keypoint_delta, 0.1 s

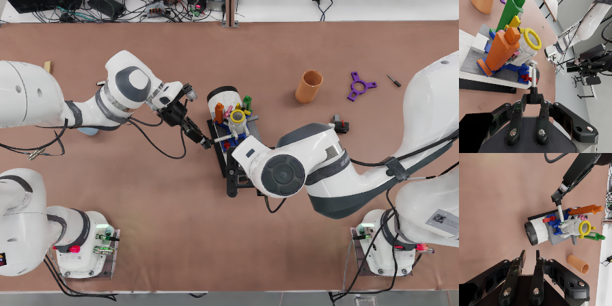R 82 760 235, -1 95 33, -2 -33 95, 26. L -81 808 339, 66 62 -43, 23 -71 -67, 31. Camera 1038, 0 94 35, 100 0 0

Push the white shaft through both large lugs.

R500500500500498504500501495 L508505504490524518505480476
